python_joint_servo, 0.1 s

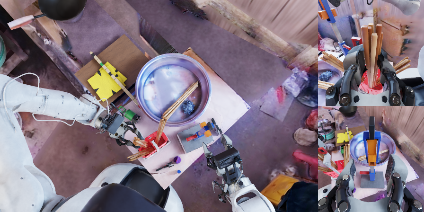R joints -85 -56 93 -131 -33 -27 52, 397 -113 324, 56 79 -26, 82 -58 0, 62. L joints -7 -32 54 -104 51 -14 62, 271 101 238, 0 -100 3, -100 0 -7, 21. Camera 236 -1 1176, 19 12 -97, 51 -86 0
right.servo_j([-1.492, -0.984, 1.614, -2.279, -0.578, -0.479, 0.901])
right.gripper.move(0.062)
left.servo_j([-0.118, -0.559, 0.950, -1.812, 0.894, -0.247, 1.079])
left.gripper.move(0.021)

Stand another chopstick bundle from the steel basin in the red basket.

right.gripper.move(0.063)
left.servo_j([-0.031, -0.613, 0.935, -1.739, 0.910, -0.184, 1.133])
left.gripper.move(0.000)
